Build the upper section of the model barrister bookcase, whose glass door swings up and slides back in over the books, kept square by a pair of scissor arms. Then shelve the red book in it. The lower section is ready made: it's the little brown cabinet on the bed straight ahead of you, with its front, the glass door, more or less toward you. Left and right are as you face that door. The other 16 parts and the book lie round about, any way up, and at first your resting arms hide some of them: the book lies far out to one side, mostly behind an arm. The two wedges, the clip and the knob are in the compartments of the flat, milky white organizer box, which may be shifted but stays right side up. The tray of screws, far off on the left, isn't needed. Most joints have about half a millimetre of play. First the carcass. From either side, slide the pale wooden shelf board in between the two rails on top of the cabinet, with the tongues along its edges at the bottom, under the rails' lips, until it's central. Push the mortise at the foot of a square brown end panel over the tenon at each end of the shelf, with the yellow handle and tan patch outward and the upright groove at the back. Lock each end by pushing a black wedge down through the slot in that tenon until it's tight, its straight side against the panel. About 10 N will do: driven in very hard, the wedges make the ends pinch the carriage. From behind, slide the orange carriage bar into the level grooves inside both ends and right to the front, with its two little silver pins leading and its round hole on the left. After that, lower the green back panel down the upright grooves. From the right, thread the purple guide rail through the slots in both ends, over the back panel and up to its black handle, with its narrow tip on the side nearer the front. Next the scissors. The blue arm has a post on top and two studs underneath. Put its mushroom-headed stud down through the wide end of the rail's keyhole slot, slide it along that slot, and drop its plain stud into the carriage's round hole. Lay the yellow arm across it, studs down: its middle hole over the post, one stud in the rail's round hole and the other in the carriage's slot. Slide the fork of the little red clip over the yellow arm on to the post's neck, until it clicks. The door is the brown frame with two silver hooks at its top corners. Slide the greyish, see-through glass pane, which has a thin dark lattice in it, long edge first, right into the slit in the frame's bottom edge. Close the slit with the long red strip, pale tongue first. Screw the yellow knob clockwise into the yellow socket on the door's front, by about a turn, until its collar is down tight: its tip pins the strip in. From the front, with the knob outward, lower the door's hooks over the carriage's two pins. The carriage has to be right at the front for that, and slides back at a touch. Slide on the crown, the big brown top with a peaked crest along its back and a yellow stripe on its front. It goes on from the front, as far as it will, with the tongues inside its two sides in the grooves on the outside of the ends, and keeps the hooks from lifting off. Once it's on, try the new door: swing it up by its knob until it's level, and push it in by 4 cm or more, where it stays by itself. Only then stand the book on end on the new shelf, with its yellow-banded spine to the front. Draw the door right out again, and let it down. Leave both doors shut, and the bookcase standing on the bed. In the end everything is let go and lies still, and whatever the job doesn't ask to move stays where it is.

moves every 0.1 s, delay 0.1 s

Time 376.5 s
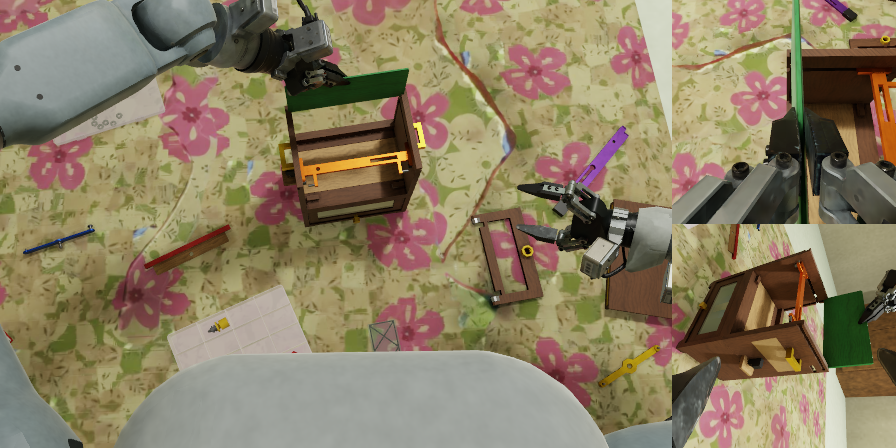C576 R568729314408527527482407530100e643636235 L505723358568573508513499401005e400632291

hold
hold
L500505500
L500510500
L500513500
